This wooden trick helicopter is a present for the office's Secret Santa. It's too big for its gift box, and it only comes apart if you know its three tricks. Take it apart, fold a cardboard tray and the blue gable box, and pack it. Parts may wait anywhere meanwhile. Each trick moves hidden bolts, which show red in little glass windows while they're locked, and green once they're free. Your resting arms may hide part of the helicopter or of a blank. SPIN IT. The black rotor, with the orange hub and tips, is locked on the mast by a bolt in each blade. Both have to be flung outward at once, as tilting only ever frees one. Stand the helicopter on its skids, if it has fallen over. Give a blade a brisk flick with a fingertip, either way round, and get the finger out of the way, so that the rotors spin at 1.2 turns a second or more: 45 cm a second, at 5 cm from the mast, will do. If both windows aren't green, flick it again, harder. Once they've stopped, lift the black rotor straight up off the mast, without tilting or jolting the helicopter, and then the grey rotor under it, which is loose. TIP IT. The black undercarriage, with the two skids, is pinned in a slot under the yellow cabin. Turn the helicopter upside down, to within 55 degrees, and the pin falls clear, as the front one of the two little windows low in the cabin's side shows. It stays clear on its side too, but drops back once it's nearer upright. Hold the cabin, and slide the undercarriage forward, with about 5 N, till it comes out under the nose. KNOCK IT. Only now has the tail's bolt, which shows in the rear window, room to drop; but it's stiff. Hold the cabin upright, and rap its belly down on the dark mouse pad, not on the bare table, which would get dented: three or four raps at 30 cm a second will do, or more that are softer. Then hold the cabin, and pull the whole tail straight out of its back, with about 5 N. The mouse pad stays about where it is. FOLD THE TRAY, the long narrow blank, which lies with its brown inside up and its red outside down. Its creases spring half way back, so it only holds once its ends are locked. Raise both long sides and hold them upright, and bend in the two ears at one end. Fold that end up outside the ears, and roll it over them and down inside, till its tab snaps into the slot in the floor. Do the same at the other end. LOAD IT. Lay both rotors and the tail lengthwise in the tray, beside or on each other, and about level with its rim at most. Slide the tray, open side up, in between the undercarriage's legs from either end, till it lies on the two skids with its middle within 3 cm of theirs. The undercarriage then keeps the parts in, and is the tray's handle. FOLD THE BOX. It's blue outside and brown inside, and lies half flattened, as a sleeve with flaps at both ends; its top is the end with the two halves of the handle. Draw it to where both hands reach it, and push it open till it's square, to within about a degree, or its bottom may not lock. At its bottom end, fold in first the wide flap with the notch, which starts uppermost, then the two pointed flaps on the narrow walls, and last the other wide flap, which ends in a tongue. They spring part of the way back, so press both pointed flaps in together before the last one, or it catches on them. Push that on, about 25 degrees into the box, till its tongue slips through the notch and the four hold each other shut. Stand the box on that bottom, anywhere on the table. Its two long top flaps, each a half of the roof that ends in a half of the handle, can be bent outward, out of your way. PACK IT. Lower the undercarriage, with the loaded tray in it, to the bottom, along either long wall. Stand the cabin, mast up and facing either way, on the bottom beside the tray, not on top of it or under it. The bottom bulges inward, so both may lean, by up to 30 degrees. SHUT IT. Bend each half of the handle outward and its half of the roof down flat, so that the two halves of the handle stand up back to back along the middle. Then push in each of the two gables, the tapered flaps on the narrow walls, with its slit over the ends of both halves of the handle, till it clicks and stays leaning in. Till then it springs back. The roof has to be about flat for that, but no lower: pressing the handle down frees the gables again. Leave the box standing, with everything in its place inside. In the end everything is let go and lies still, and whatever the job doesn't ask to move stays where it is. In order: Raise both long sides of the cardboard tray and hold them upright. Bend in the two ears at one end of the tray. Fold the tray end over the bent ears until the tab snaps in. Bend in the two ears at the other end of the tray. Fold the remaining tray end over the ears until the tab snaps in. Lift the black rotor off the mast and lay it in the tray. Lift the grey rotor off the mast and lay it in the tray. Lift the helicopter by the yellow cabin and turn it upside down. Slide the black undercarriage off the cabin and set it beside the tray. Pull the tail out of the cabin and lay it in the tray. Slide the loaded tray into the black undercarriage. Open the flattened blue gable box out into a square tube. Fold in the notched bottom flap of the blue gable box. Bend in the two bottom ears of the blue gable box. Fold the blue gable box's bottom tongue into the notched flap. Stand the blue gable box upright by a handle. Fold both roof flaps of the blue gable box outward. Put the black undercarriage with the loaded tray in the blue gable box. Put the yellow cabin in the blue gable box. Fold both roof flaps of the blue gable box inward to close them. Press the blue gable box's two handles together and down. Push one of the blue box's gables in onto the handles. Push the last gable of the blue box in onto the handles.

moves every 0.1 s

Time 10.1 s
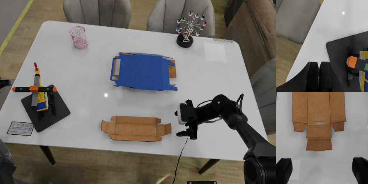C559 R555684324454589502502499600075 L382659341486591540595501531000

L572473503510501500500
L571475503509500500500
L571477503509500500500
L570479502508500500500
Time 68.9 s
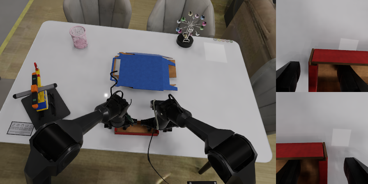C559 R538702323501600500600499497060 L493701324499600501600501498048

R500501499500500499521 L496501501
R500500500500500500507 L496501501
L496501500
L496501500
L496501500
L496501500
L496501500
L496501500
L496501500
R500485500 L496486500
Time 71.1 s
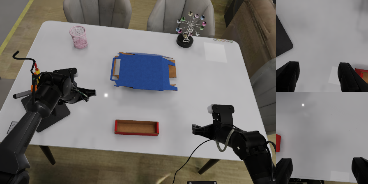C559 R577659312496585552600503501074 L452662339504594533599491513049

R524488501518501496500 L424469521514492506500
R512494507511501498500 L423472514514492507500
R505497511506501500500 L422473511514492508500
R501498514504501501500 L431476509513493509500
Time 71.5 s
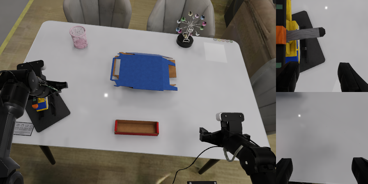C559 R581657310499580560600499502074 L430656341496591541597494522049

R500499514503501501500 L440479507512494509500
R500499514503501501500 L457483507511497508500
R500499514503501501500 L469486507509498506500
R500499514503501501500 L482490509507500504500
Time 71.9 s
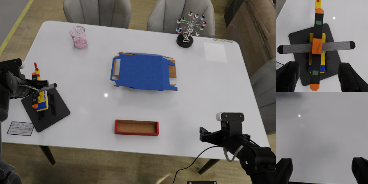C559 R581657310499580560600499502074 L413652340487587547596499529049

R500499514503501501500 L491493510506501503500
R500499514503501501500 L495494511505501503500
R500499514503501501500 L496494511505501502500
R500499514503501501500 L496494511505501502500
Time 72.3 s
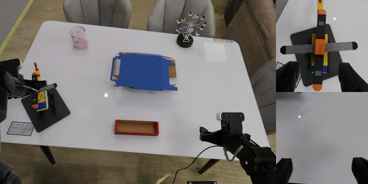C559 R581657310499579561600499502074 L413651340487587547596499529049

R500500512 L496494511505501502500
R500500508 L496494511505501502500
R500500505 L496494512505501502500
R500500504 L496494512505501502500
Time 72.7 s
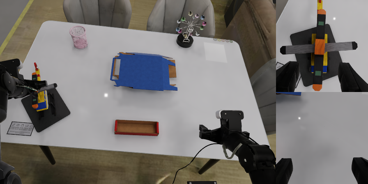C559 R582657312499579562600499502074 L413651340487587547596499528049

R500499503 L496494512505501502500
R500500503 L496494511505501502500
R500499503 L496494511505501502500
R500499503 L497495510504500502500
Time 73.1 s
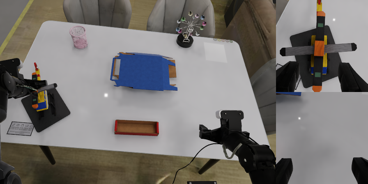C559 R582657312499579562600499502074 L413651340487587548596499528049

R500500503 L497496509504500502500
R500500503 L497496509504500502500
R500499503 L496496508503500502500
R500500503 L496496508503500501500
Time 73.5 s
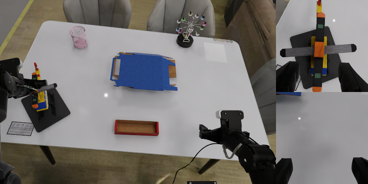C559 R582657312499579562600499502074 L413651341487586549596499528049

R500500503 L496496507503500501500
R500500503 L497496507503500502500
R500500503 L497497508503500501500
R500500503 L497496508503500501500
R500499502 L496496507503500502500
L497497507503500502500
L497497507503500501500
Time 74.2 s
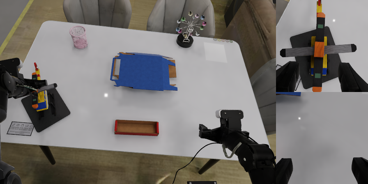C559 R582657313499579562600500501074 L413651341487586549596499528049

L496496507503500501500
L495500511502500501495
L495503515500501501495
L493510522498501500492
L491515527496501499494
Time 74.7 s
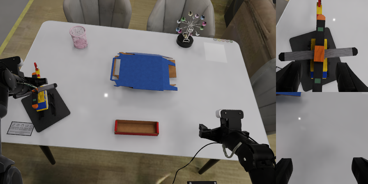C559 R582657313499579562600500501074 L412653344487587547596499528041

L491519523496501499500
L493520519497501499500
L495517514
L496514512
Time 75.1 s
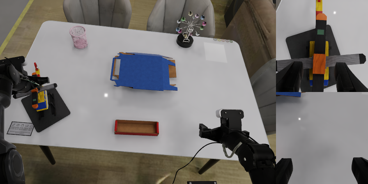C559 R582657313499578562600500501074 L410660348489590542596499527040

L497512512503501502500
L497514510
L497511508
L498506507
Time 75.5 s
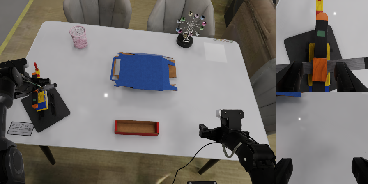C559 R582657313499578562600500501074 L410664349489590542596499527040

L498501507
L498500506
L498500506
L498500506
L498500506
L498500506
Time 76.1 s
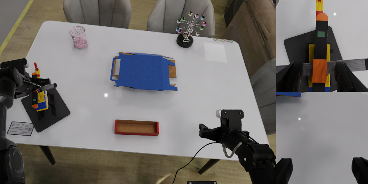C559 R582657313499578562600500501074 L410664349489590543596499527040

L498500505
L499500503
L500499502
hold
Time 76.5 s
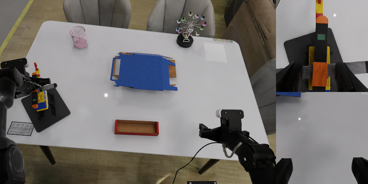C559 R582657313499578562600500501074 L409664350488589544596499527040

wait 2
L501500500
L502501498
L502501498
L501500498
L501498499
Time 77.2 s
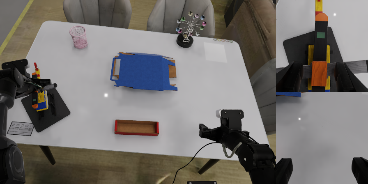C559 R582657313499578562600500501074 L410665350489589543596499527040

L501497499
L501497499
L501497499
L501497499
L500497499
L500497499
L500497500
L500497500
L500497500
L500497500
L500497500
L500497500
L500498500
hold
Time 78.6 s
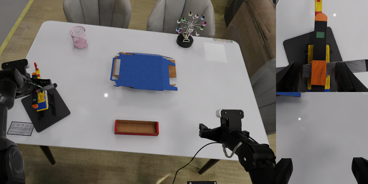C559 R582657313499578562600500501074 L410665350488589544596499527040

L500499500500500500495
L500499500500500500495
L500499500500500500490
L500499500500500500490
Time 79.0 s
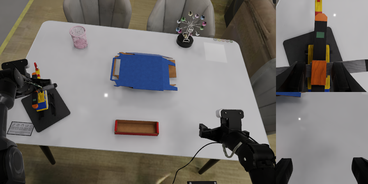C559 R582657313499578562600500501074 L410665350488589544596499527030

L500499500500500500490
L500499500500500500490
L500499500500500500490
L500499500500500500490
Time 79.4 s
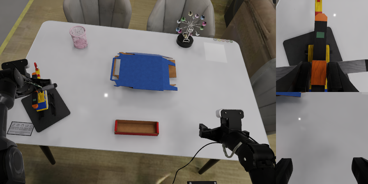C559 R582657313499578562600500501074 L410665350488589544596499527019

L500499500500500500490
L500500500500500500495
L500499500500500500495
L500500500500500500495
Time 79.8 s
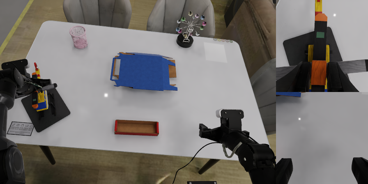C559 R582657313499578562600500501074 L410665350488589544596499527019

L500500500500500500505
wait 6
L500494500
L500489499
L500485499
L500484499
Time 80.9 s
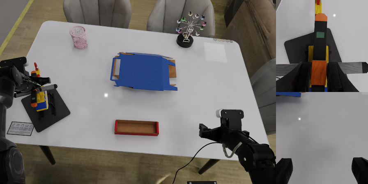C559 R582657313499578562600500501074 L410661350488589544596499527019

L500482499
L500480499
L500486498
L500492498
